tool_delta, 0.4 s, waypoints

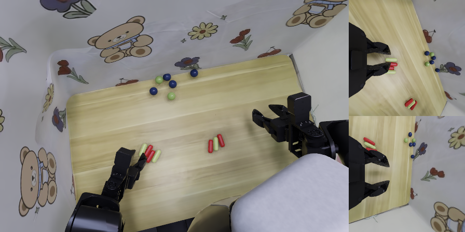R 308 783 201, -16 77 61, 96 -2 28, 51. L -135 901 55, 19 81 56, 94 0 -33, 27. Camera 956, 0 98 22, 100 0 0

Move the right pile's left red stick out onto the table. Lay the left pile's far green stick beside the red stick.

R467440509495481510480 L500500504498498502499
